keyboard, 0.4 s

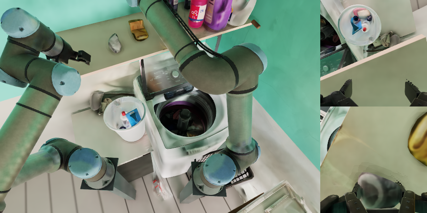R 17 570 840, 9 99 10, -85 2 53, 61. L -353 539 561, 2 88 47, -100 0 6, 88. Camera 603, 0 85 53, 100 1 0

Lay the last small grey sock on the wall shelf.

R> f4 x41
